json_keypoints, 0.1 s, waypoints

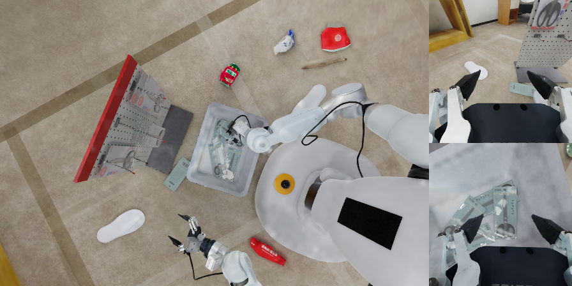R 413 -150 99, 33 -9 -94, -29 -96 -1, 95. L 505 324 309, 90 0 -43, 0 -100 0, 95. Camera 465 -18 1184, 1 -4 -100, -93 -37 0
{"right": {"points": [373.2, -138.8, 211.6, 429.2, -95.0, 99.2, 395.9, -204.9, 98.4]}, "left": {"points": [396.0, 323.5, 360.1, 504.5, 266.2, 308.8, 504.6, 381.0, 309.2]}}

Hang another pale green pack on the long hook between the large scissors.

{"right": {"points": [373.0, -138.6, 201.5, 423.3, -114.0, 89.0, 401.8, -185.9, 88.6]}, "left": {"points": [395.4, 322.7, 360.0, 504.1, 265.3, 308.9, 504.1, 380.4, 309.1]}}
